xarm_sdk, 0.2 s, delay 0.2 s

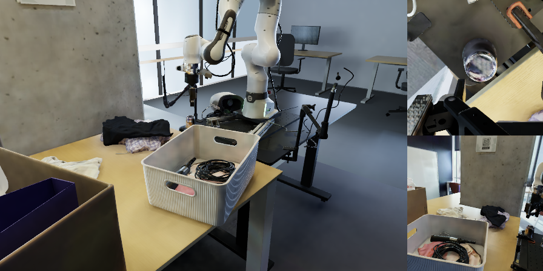R 306 -197 139, 1 0 -100, 63 78 1, 80. Camera 1241 858 565, -64 -66 -40, -72 70 0
arm.set_servo_cartesian([306.2, -197.3, 139.2, 179.6, 0.7, 141.2])
arm.set_gripper_position(765)

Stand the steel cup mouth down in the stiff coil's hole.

arm.set_servo_cartesian([299.4, -208.7, 102.1, 180.0, 0.1, 139.7])
arm.set_gripper_position(769)
